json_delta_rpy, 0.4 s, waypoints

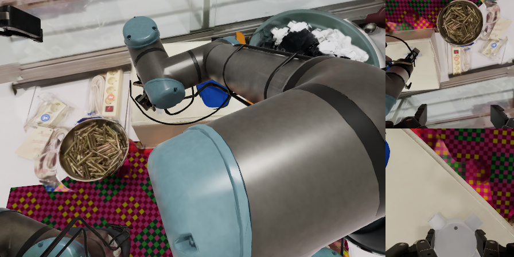R 461 112 212, 0 0 -100, -74 67 0, 59. L 378 305 600, 46 1 -89, 0 100 1, 87. Camera 75 -11 949, 37 2 -93, 3 -100 -1

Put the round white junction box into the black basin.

{"right": {"rotation": {"roll": 0.0, "pitch": 0.0, "yaw": 0.2}, "grip": 0.13}}
